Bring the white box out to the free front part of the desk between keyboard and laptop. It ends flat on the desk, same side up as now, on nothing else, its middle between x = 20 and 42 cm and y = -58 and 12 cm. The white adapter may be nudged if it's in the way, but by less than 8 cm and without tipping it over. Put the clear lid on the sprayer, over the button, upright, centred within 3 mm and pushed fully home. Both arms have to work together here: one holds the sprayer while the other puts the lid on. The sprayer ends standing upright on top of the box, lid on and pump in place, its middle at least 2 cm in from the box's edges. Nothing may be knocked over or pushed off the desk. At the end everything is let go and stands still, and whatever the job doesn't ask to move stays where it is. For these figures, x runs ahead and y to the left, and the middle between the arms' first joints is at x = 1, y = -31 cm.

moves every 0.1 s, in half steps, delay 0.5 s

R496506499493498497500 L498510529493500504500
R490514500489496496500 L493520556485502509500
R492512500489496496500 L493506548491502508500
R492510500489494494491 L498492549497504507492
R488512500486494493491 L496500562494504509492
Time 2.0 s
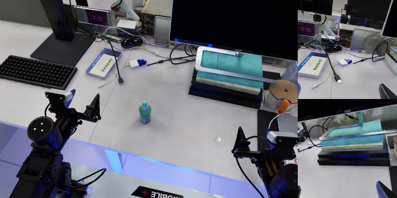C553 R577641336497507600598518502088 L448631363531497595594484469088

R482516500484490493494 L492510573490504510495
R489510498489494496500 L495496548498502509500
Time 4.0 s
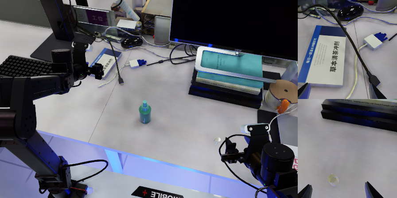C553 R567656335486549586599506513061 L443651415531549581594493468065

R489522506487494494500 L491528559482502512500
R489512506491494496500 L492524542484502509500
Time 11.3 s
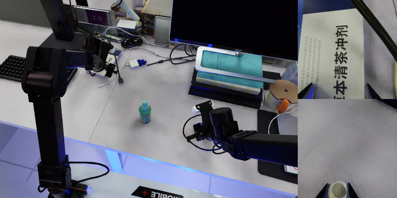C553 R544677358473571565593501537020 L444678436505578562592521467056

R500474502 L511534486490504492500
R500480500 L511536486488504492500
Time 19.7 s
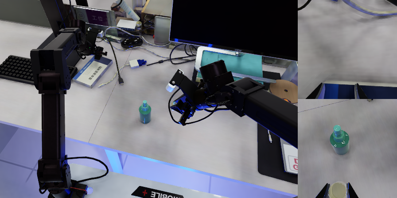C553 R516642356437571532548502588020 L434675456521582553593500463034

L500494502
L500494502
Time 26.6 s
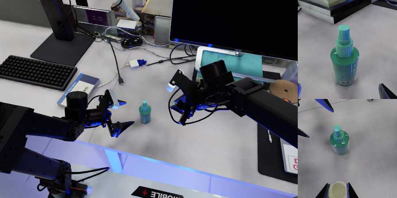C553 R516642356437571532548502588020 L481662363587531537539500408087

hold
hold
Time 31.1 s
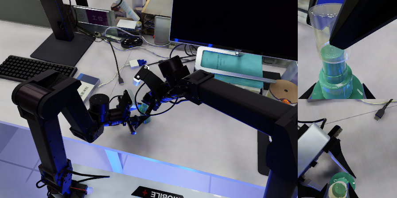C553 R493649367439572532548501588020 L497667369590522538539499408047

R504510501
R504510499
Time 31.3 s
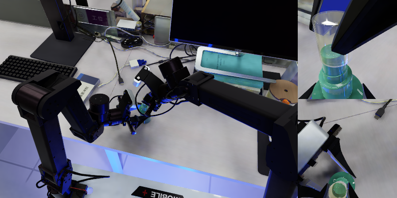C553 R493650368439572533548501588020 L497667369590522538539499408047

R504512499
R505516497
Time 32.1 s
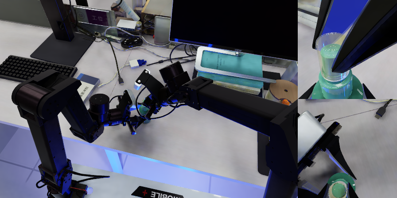C553 R493653368438571534548500588020 L498667369590522537538499408047

R502504500
hold
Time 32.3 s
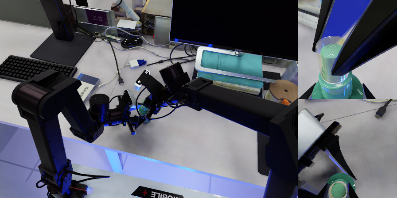C553 R493654368437570534548500588020 L498667369590522537538499408047

R502504500500500500519
R502504500500500500519
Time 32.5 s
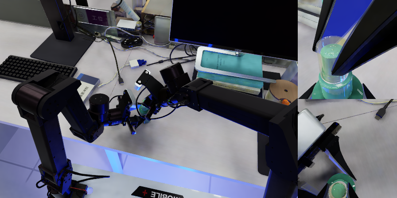C553 R492654368437569534548500588020 L497667369590522538539499408047

R500502500500500500515
hold
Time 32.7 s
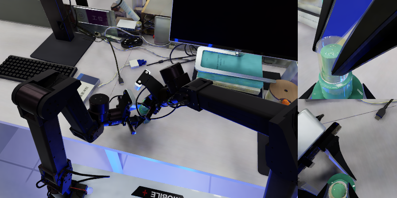C553 R492654368437569534548500588020 L497667369590522538539499408047

hold
hold
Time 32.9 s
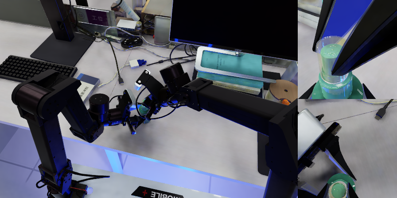C553 R492654368437569534548500588021 L497667369590522538539499408047

hold
R504476497500500500507
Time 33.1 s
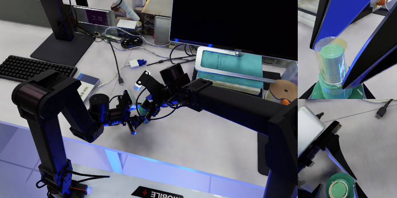C553 R492654368437570534548500588036 L497667369590522538539499408047

R509454496500500500507
R526440487500500500508
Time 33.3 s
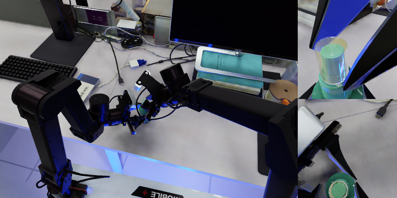C553 R492654368437570534548500588037 L497667369590522538539499408047

R540434478
R535456479
R545458471 L493472504
R561454459 L487444507
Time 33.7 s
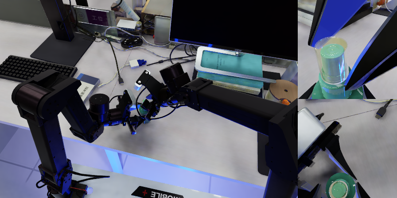C553 R493653368437570534548500588042 L497667369590522538539499408047

R557452460 L465438519504492499490
R543464469 L447450529505486497490
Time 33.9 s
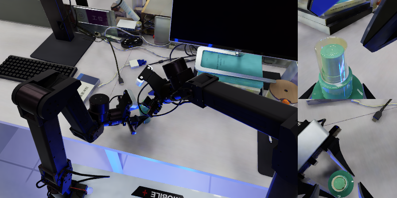C553 R495646367437570535549500587046 L497667369590522538539499408047

R529482474 L447464529506484499490
R515492481 L445472529508484498490
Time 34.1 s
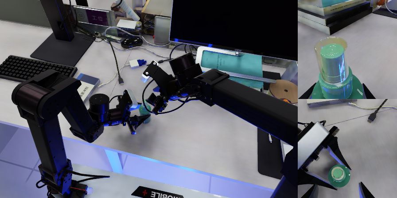C553 R499642365437569536549500587047 L497667369590523538539499408047

R506498489 L437478533508482498490
R500502492 L430480538508478498490
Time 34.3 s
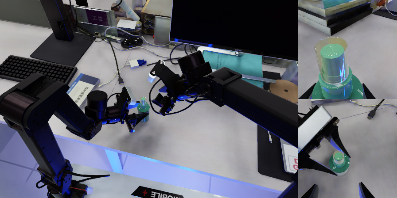C553 R503638363437570535549500587047 L496664369589525538539497408047

R501502494 L456478525510486498490
R499500494 L456478525510486498490
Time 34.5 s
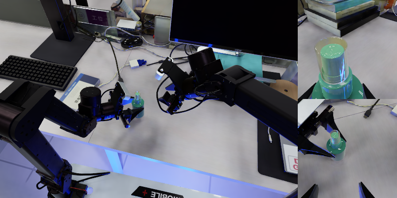C553 R509633361437569536549499587047 L489660372586525544546497411047

R498500492 L443480532510482498490
R499500494 L430478538510478498490
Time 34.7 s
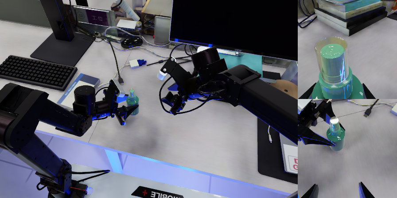C553 R510632360437569536549500587047 L484659375584525549551497414047

L454478527510486498490
L454476527510488498490
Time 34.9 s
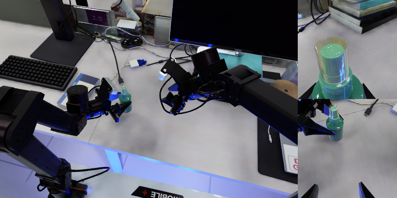C553 R510633360438570535549500587047 L477659378579526555558497418047

L443476532510484498490
L431476540510478500490
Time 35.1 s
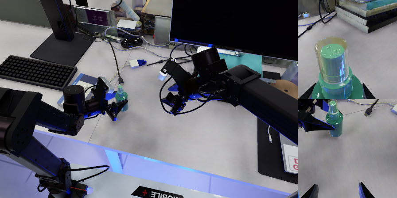C553 R510633359437570535549500587047 L475659379578526557560497420047

L455478529510486500490
L453476530510486500490
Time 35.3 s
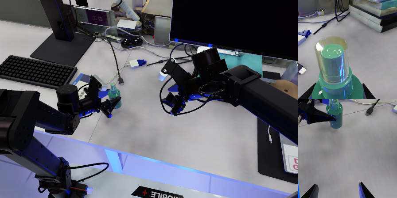C553 R510633359437570534548501587047 L466659383572526565568497426047

L440476534510480500490
L425476541513476502490
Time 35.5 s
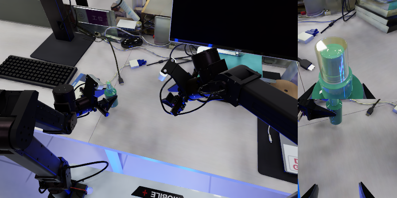C553 R510633359437570534548501588047 L462658385569526568571497430047

L449476531513484502490
L449476531511484502490
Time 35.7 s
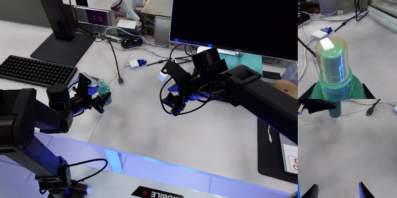C553 R510633359437570534548501588047 L456658387564526573576497435047

L438474537511480502490
L423476542511476502490
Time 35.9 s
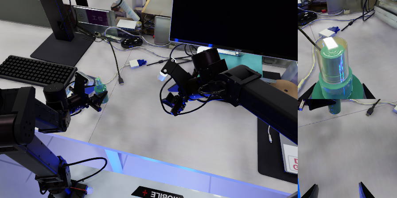C553 R510633359437570534548501588047 L451658389560526576579496439047

L447476531511484502490
L452480528511486504490
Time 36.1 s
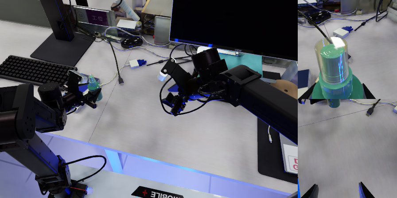C553 R510633359437570534548501588047 L445658392554526580583497445047

L452484528511484504490
L449484529511484504490
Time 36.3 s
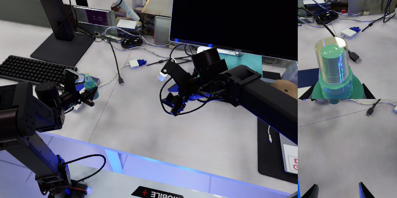C553 R510633359437570534548501588047 L440658394550526583586497449047

L458480527511486504490
L473488520511492504490
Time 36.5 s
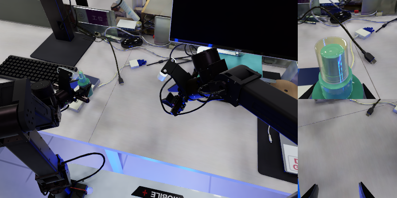C553 R510633359437570534548501588047 L434658397543526586590497456047

L486494513511496504490
L492496512511498504490
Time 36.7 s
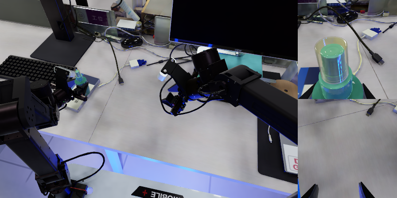C553 R510633359437570534548501588047 L430659399540526588591497460047

L494488509513498504490
L495492507511498502490
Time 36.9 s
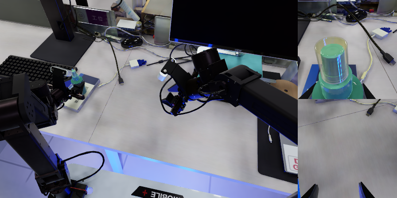C553 R510633359437570534548501588047 L427659400536526589593497463047

L495498507507500503490
L497502507507500503490
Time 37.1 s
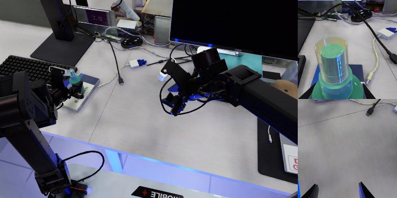C553 R510633359437570534548501588047 L424660402533527590594497466047

L497506505
L496506503
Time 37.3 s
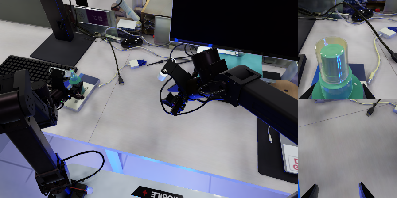C553 R510633359437570534548501588047 L424662402533525591594498466047

L494504501
L494504501
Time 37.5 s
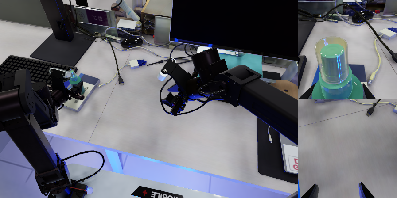C553 R510633359437570534548501588047 L424662402533524591594498467047

L494502501
L494502501
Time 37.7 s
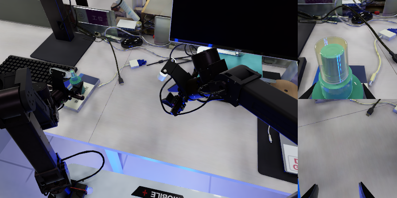C553 R510633359437570534548501588047 L424662403534522592594500466047

L494504501
L494504501
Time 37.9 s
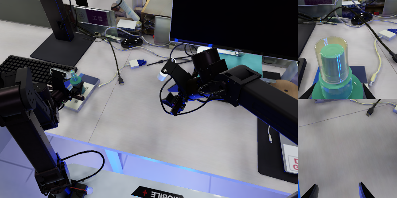C553 R510633359437570534548501588047 L424662403534521592594500465047

L494502501
L496502501498496500521
L496502501498496500521
L496502501498498500518
L503486504506504501500
L505486503506504501500
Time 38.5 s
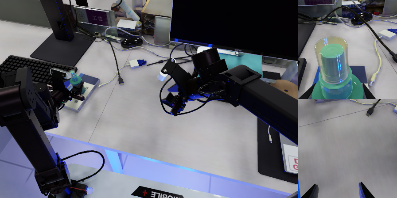C553 R510633359437570534548501588047 L424662403534521592594500465047

L503488504504502501500
L502492502
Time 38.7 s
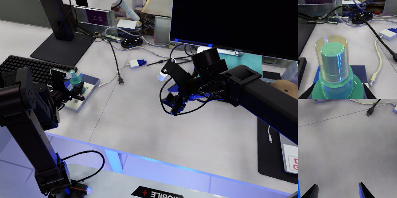C553 R510633359437570534548501588047 L424662403533522592594500466048

L496478480502502500505
L488464460502502500505
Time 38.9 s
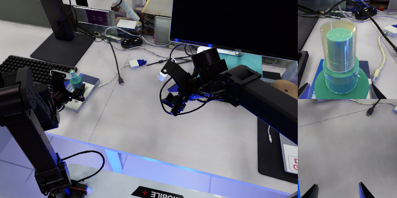C553 R510633359437570534548501588047 L423664403531525592595499469066

L480452439500500500509
L477450427498500500506
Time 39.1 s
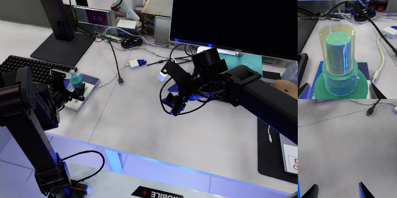C553 R510633359437570534548501588047 L423664403531524592595499468066

L481458434496502499507
L485470444495502497500
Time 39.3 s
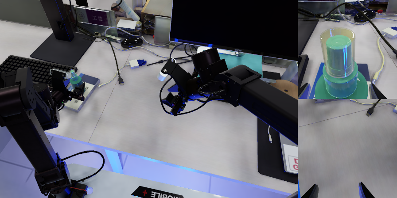C553 R510633359437570534548501588047 L423663402532523592595500468067

L493492467493502497500
L501504485
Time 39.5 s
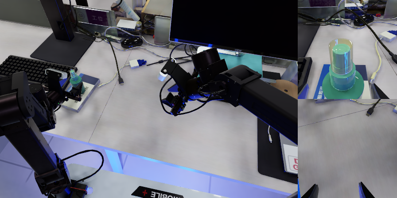C553 R510633359437570534548501588047 L421658398532521593595500468072

L502508498
hold
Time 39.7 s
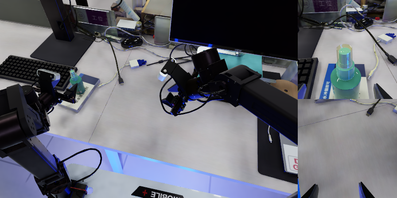C553 R510633359437570534548501588047 L419653393531520593595501468076

hold
hold
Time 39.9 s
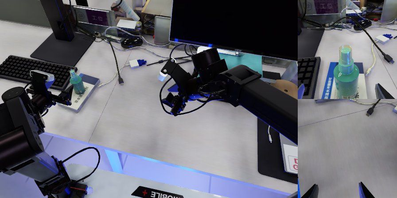C553 R510633359437570534548501588047 L417648387531520593595501468079

hold
hold
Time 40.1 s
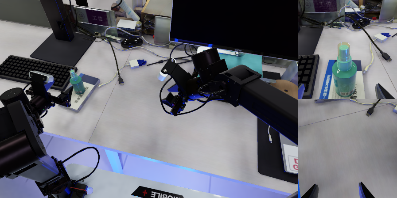C553 R510633359437570534548501588047 L417649386532522592594500467080

hold
hold
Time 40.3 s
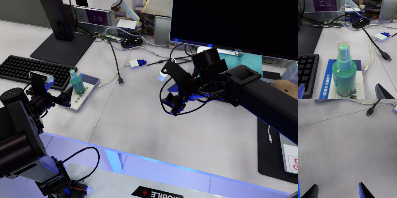C553 R510633359437570534548501588047 L417649386532522592594500467080

hold
hold
